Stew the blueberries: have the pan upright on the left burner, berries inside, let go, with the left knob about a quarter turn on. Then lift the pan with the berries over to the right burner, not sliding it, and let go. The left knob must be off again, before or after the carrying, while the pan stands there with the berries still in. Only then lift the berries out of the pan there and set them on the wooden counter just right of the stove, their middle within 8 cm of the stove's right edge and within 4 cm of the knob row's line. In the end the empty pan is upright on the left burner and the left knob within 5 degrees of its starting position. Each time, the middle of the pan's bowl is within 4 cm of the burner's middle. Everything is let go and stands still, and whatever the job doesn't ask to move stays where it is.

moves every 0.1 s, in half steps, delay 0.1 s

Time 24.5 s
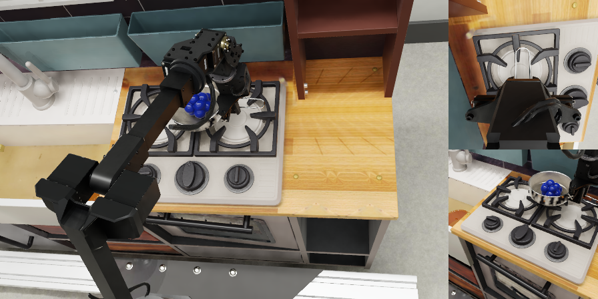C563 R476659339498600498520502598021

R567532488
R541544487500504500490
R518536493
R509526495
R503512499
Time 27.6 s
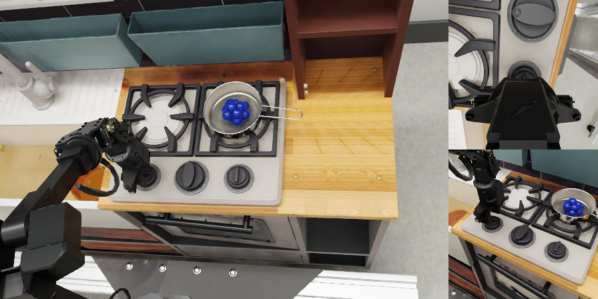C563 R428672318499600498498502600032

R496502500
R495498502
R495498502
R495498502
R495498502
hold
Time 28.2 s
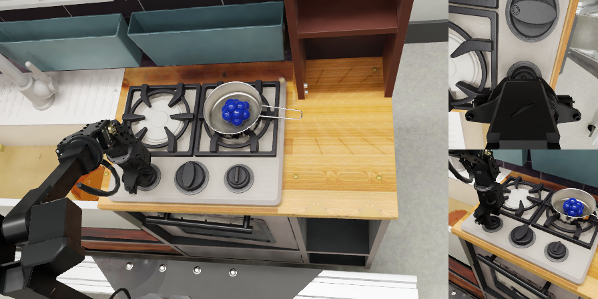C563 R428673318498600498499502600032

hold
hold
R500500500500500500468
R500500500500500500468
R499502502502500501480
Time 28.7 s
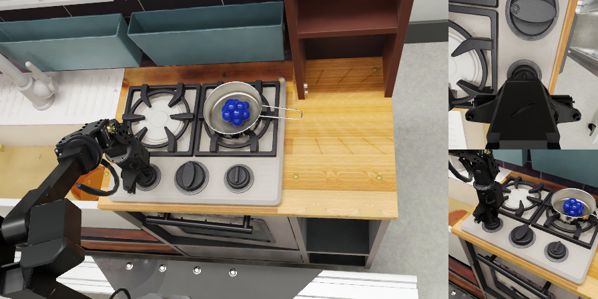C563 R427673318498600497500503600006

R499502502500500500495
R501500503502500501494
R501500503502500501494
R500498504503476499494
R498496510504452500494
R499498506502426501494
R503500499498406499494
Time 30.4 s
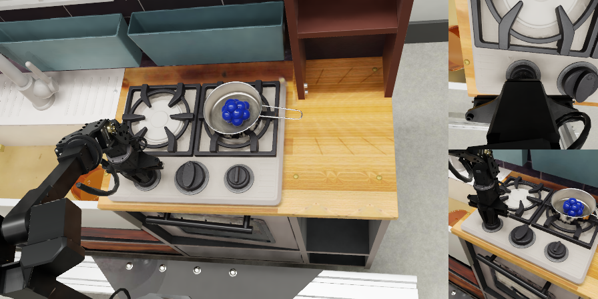C563 R429673318503600498400503500007

hold
hold
hold
hold
hold
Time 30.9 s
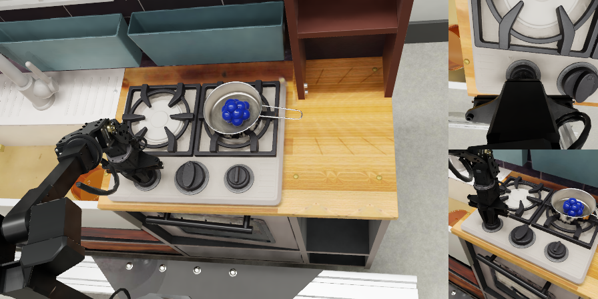C563 R429673318503600497400503500007

hold
R499498502502496501540
R499500502502496501540
R507476503503510499535
R517452505503518497516
R545448522501532498500
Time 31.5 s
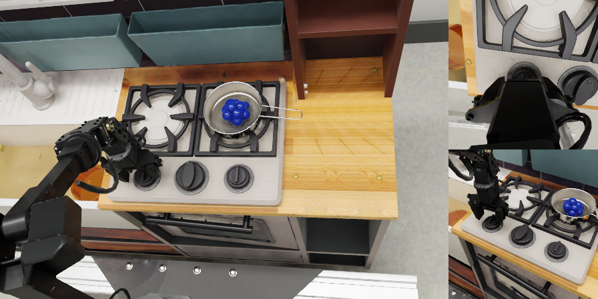C563 R428670319503600496400503500050

R567452536501544498500
R601460549501560498500
R617466556501568498500
R625472558501570498500
R624482555498568499500
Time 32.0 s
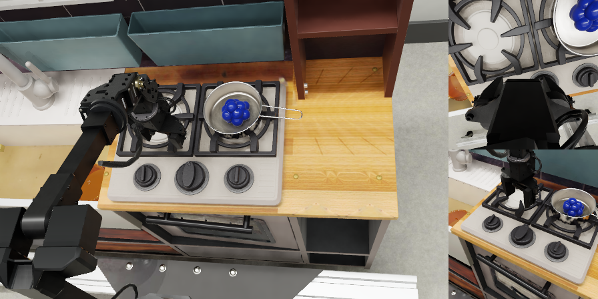C563 R449659332502600498411502545051

R612488549498560499500
R598494541498552499500
R572502525496538498500
R554510515496530498500
R531508505498516499500
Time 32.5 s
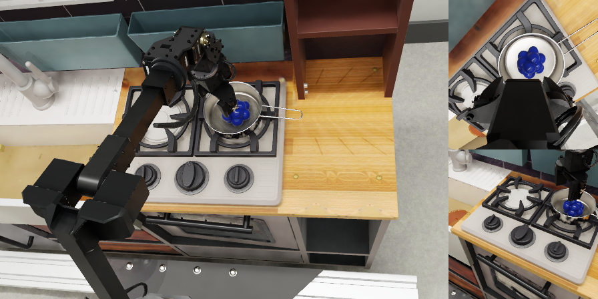C563 R468658342501600498434502576051

R517504497498508499500
R508498492
R507498494
R507498494
R507498494
R507498494
R504498495
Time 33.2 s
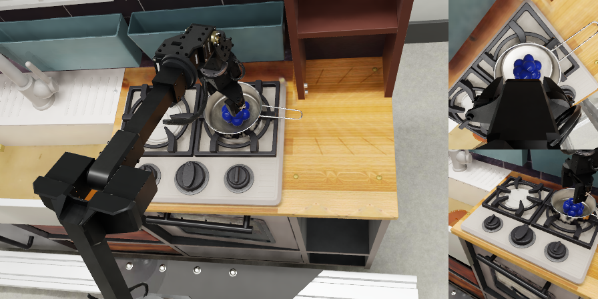C563 R469659342501600497437503577051

hold
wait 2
R500520500
R500538500
R500546500
R499550497
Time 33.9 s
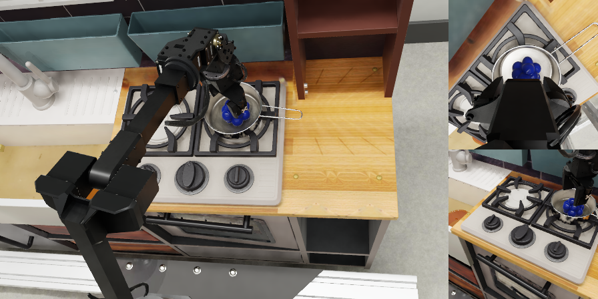C563 R470663342501600497437503578051

R499532497
R499514497
R500504500
hold
hold
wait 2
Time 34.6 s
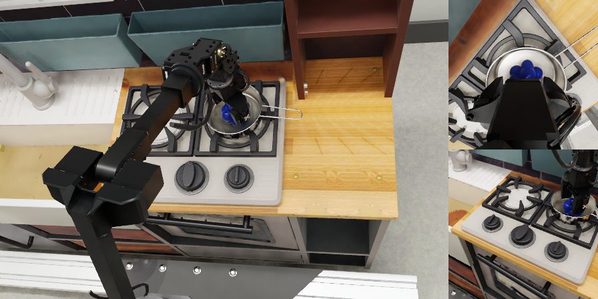C563 R470666342501600497437503578051

R500502500500498500460
R500502500501498498460
R500502500500500500460
R500502500500500500460
R498500499500500500460
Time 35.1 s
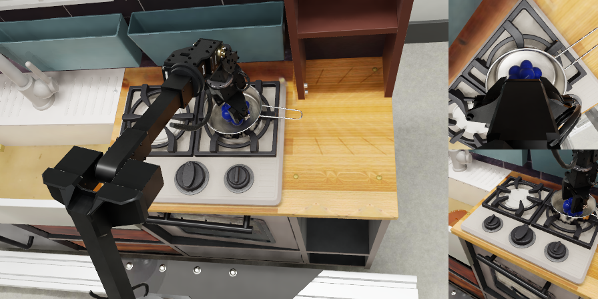C563 R470667342501600497437503578041

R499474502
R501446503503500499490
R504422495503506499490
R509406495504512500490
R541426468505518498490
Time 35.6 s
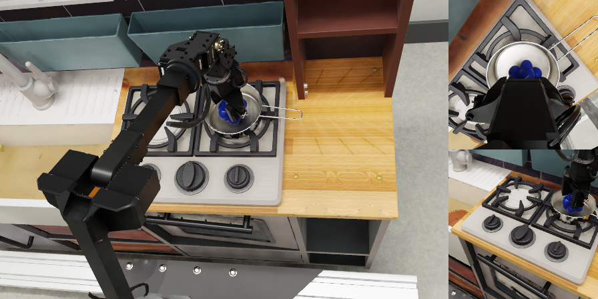C563 R470657340500600494440504580041

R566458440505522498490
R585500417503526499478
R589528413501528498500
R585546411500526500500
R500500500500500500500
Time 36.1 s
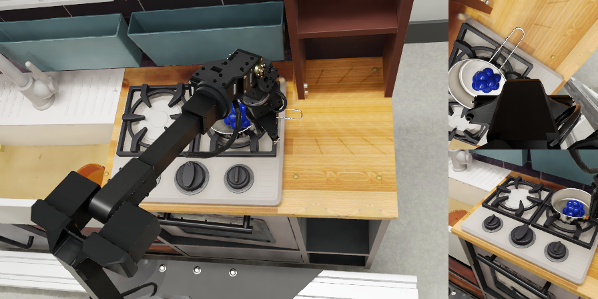C563 R488659323500600496458504591000

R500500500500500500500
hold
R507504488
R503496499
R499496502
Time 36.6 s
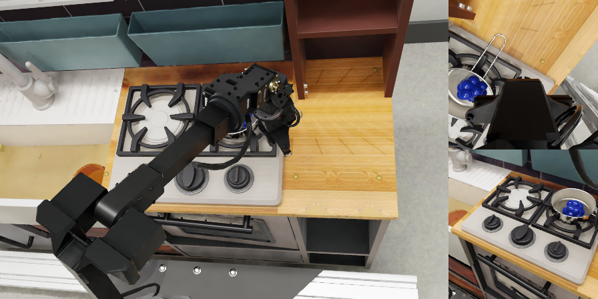C563 R488659322500600496458504591000

R499496502
R480494520501490503540
R463496534500480504540
R448494549501466503540
R436490561501456503522
R433494562499456502509
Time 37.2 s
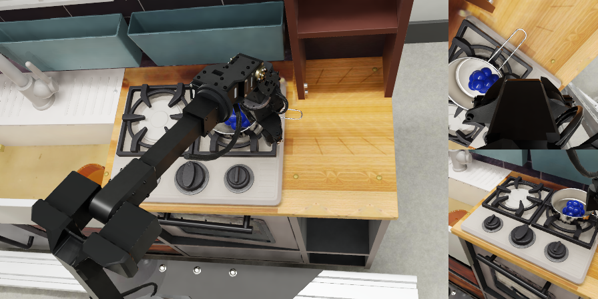C563 R481657330502600497442503581050

R434498560499458502500
R448504549502464501500
R461512539504472502500
R480510522501486503500
R491504511
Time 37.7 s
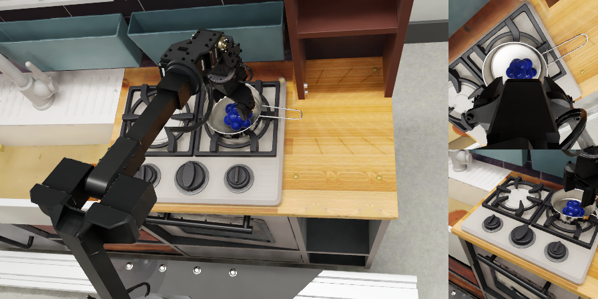C563 R472658340502600498423503564052

R493500506
R494500504
R497498503
R494498504
R497500503
hold
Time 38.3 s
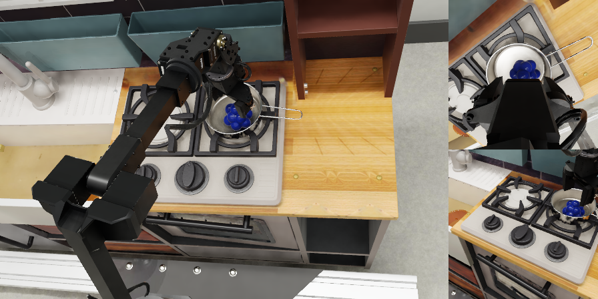C563 R471658341501600498423502564052

hold
hold
R499520497
R498540495498500499500
R498546495
R499548493
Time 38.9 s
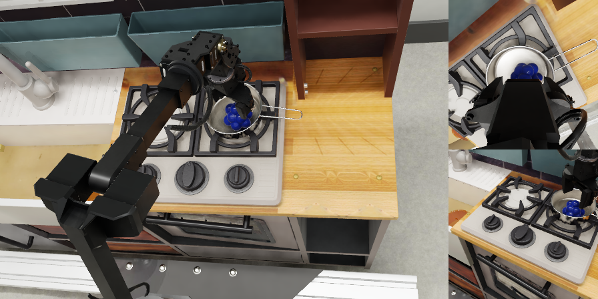C563 R471663341502600499423502563052

R500528496
R500512496
hold
hold
hold
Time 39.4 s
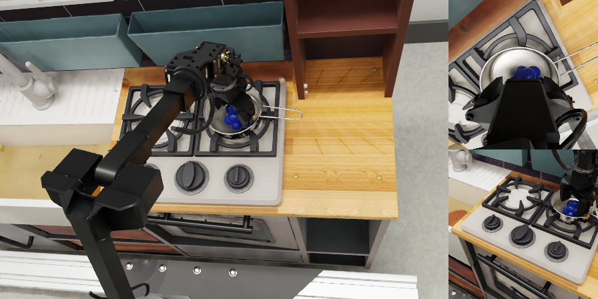C563 R471666341501600498423502563052

hold
hold
R500500500500500500460
R500500500500500500460
R500500500500500500460
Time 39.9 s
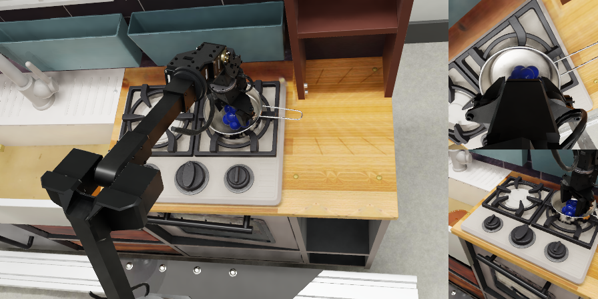C563 R471666340501600498423502563045

R500500500499500502460
R500500500499500502460
R502474501
R501448503503500499490
R510426498503510499490
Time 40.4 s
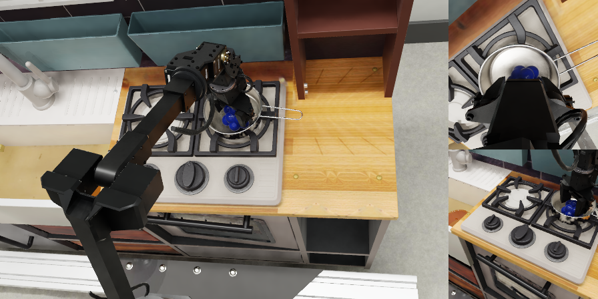C563 R471665340500600495423503563045

R518412495504522500490
R544430469505528498490
R570460441502530495490
R587502422502534496490
R587534416501534498490
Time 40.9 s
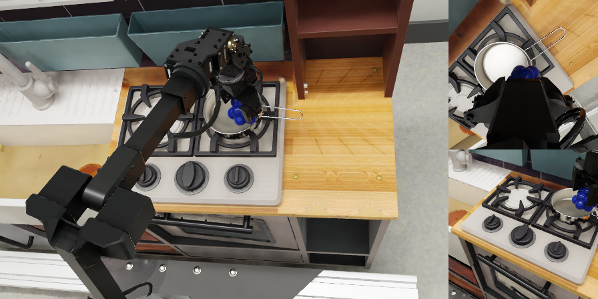C563 R480654331501600497436503577045

R586552415500534500490
R584558415497534501490
R573558425497534501490
R561558435498530499490
R541556457498524499490
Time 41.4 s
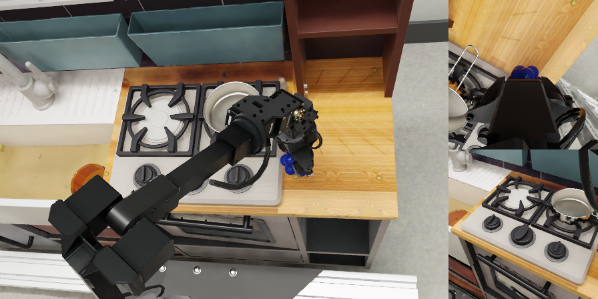C563 R497667313501600498459502591045

R526556472499520502490
R512542488499510502490
R503530493
R503514497
R503504497
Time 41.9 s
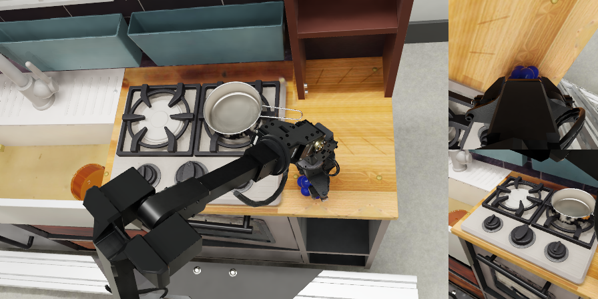C563 R500676310500600497465502594045

hold
hold
R502502496
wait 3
R503502499500502500514
R501500498500500500510
R502478501501500498508
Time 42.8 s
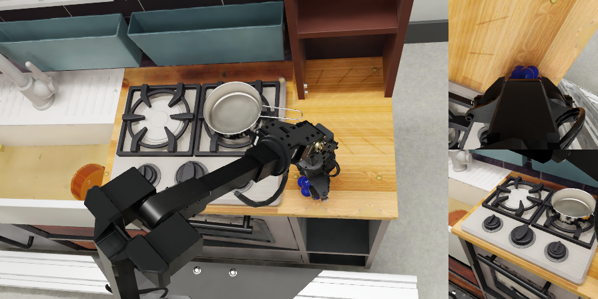C563 R501676310500600497466502594052

R505452504
R494434519503510499500
R486424531505520498500
R472432558503530499500
R459446578500536500500
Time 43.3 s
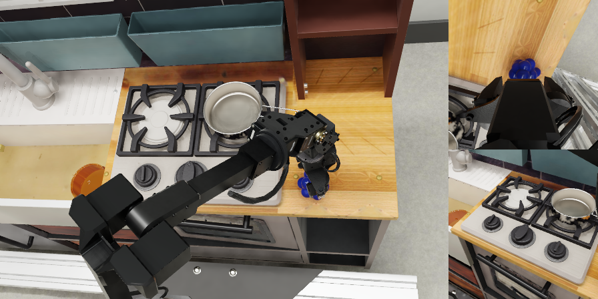C563 R499666312498600496485504599053

R451458592501534498500
R448468593501534498500
R453482582500528500500
R458490571499522502500
R469500556502518501500
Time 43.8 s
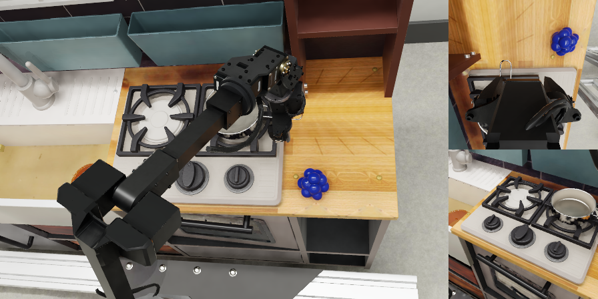C563 R490658331498600498518502598053

R476508544503512499500
R484506526
R490498513
R492494508
R493494506
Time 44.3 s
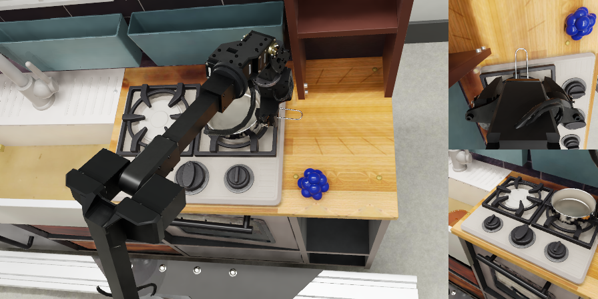C563 R487660336498600498524502597053

R493494506
R493494506
R495494507
R497496503
hold
hold
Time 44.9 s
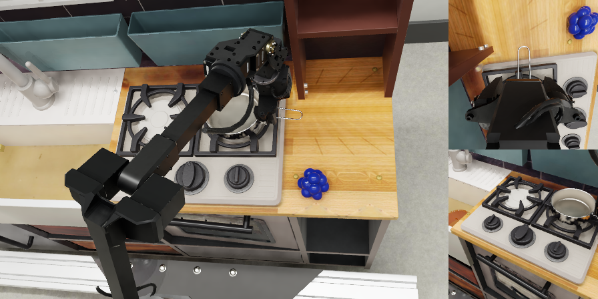C563 R487659337499600499523501597053

hold
R497518497500502500487
R496536494499502502487
R497542497497500501492
R498544495
R499528497
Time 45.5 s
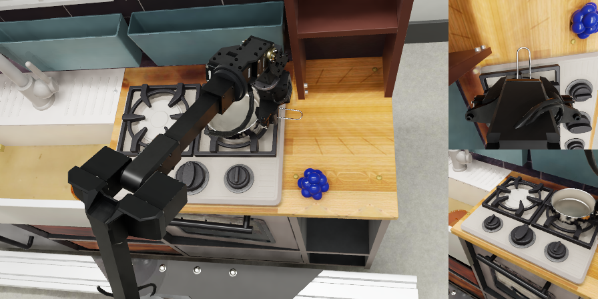C563 R487665337499600500524501597040

R499514497
R501506498
R501504498
R503504499
R501506498
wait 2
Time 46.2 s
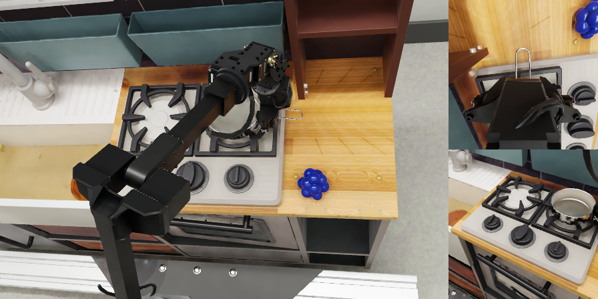C563 R486666337498600499524501597040

hold
hold
R500500500500500500460
R500500500500500500460
R501500498500500500475
R500500500500500500480
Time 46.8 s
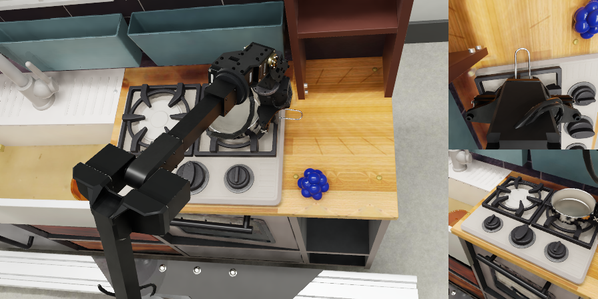C563 R486666337498600499524501597021

R500500500500500500480
R500500500500500500480
R499476502
R499450502503498499490
R474446504502498501490
R452448509503496499490
R425458517503494497490
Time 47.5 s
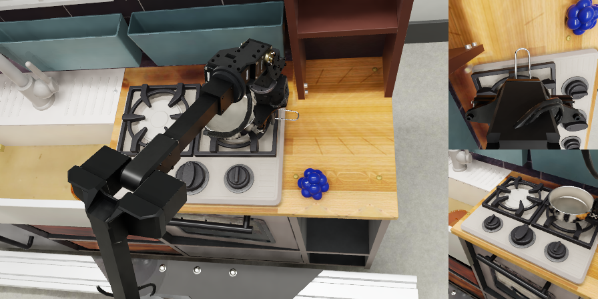C563 R483662337497600497524504597021

R406474524505492498490
R398488523503492499490
R397490520502492501490
R404504519502492501490
R409516519502492501490
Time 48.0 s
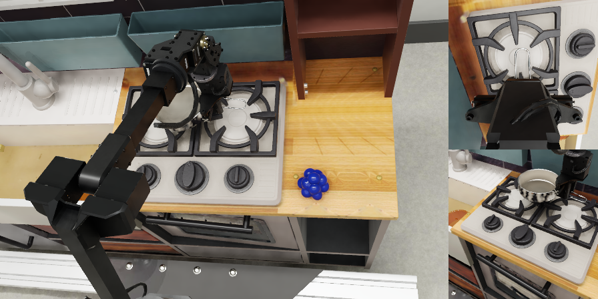C563 R460660342498600497520503598021

R435530513502494501490
R461538509
R481534503
R494526499
R499510502
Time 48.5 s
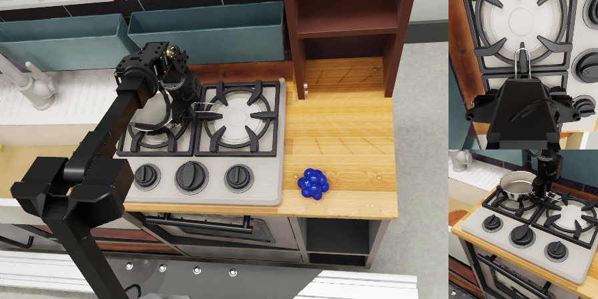C563 R451666343498600499516501599021

hold
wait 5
R500500500500500500520
R500500500500500500520
R500474500500500500517
R499444502
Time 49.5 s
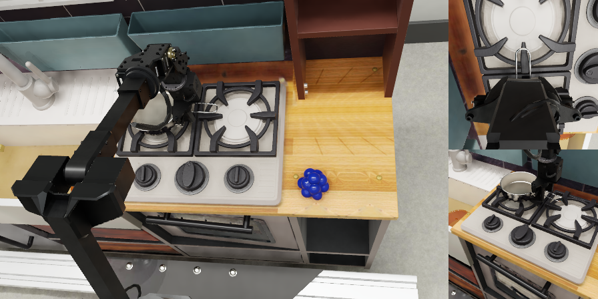C563 R451667344498600499516501599039

R509424489
R521410481
R534424458503498497500
R547442442502498496500
R541460442
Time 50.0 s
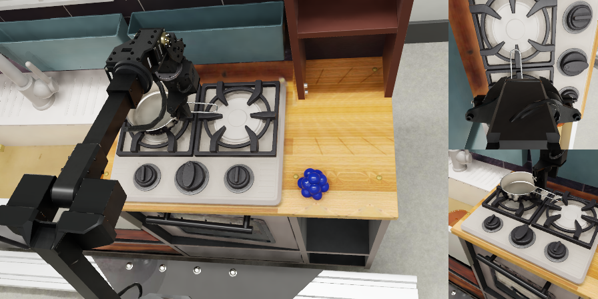C563 R455652337498600499517501599040

R531470455
R516482474
R508488486
R503494493
R503494493
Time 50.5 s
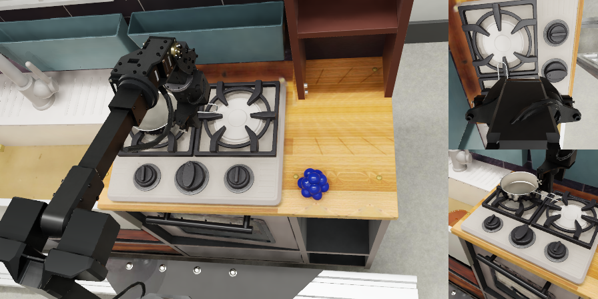C563 R458649332498600499518501598040

R502494495
R502494495
R503496497
R503498497
hold
hold
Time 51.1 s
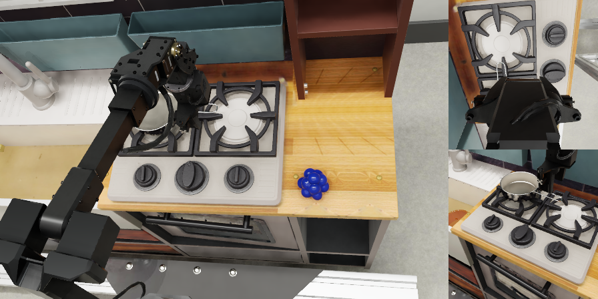C563 R459649331498600499517502599040

hold
hold
hold
hold
hold
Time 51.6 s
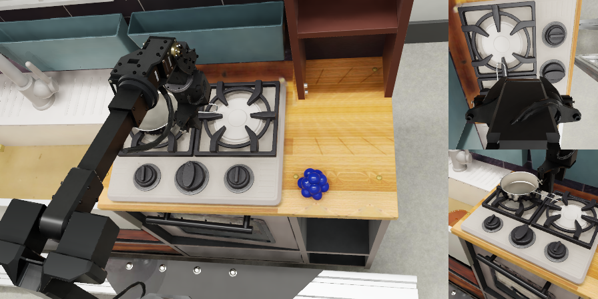C563 R459649331498600499517502599040

hold
hold
hold
hold
hold
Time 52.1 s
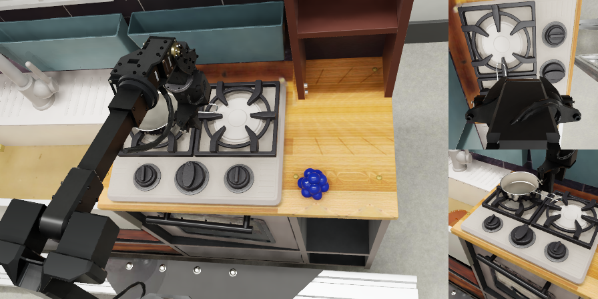C563 R459649331498600499517502599040

done
